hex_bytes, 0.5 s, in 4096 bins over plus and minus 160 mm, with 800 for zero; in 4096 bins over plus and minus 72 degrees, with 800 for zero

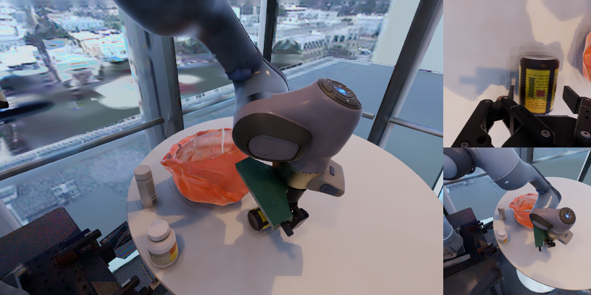R 111 425 383, -15 95 26, -46 -30 84, 75. Camera 454, -1 53 85, 100 2 0

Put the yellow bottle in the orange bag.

80480380C7FA801803A53
